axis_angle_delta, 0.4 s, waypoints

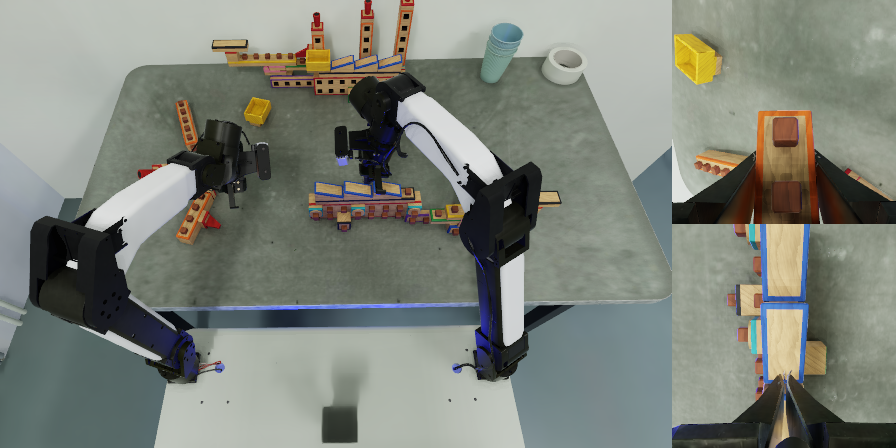R 355 -69 136, -1 17 -99, 100 2 0, 0. L 409 225 120, 63 8 -77, -77 -5 -64, 32. Camera -125 -9 823, 48 1 -88, -1 -100 -1

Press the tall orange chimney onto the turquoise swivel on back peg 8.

right position: 0.0 0.0 0.0; rotation: -0.76 0.64 -0.14 0.1
left position: -5.0 -4.0 0.2; rotation: 0.64 0.01 -0.77 26.8; gripper: 0.0
